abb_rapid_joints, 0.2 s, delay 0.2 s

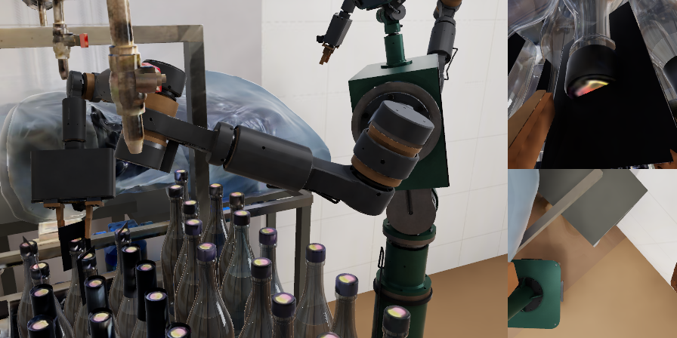R joints 107 43 100 99 -48 75 13, 327 -492 448, 37 3 -93, 2 -100 -2, 72. L joints -35 62 30 -70 -103 106 28, 561 510 229, -22 42 -88, -88 -47 0, 37. Base. Head 34 40. Camera -2 1135 606, 32 -89 -31, -94 -34 0
T_ROB_R: MoveAbsJ [107.0,43.5,100.2,99.2,-48.0,74.8,13.1], vmax, fine, tool0;
T_ROB_R: g_MoveTo 71.9;
T_ROB_L: MoveAbsJ [-34.7,62.5,29.9,-69.5,-102.6,106.0,28.4], vmax, fine, tool0;
T_ROB_L: g_MoveTo 36.6;
Set_base [0.0,0.0,0.0];
Set_head [34.3,40.0];

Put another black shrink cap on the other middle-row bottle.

T_ROB_L: MoveAbsJ [-33.4,62.0,30.2,-70.6,-102.1,104.5,27.4], vmax, fine, tool0;
T_ROB_L: g_MoveTo 31.0;
Set_head [34.2,40.0];
